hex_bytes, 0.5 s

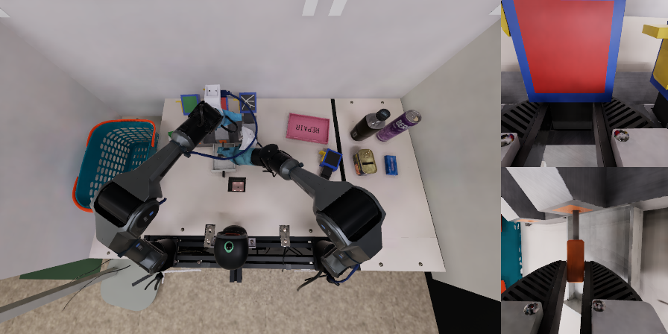R -109 648 234, -71 65 27, 68 73 2, 16. L -118 597 368, -2 85 52, 100 0 3, 36. Camera 698, -1 96 28, 100 1 0

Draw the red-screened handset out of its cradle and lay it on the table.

87A804817804827810FFF8007F97FF800800800FFF
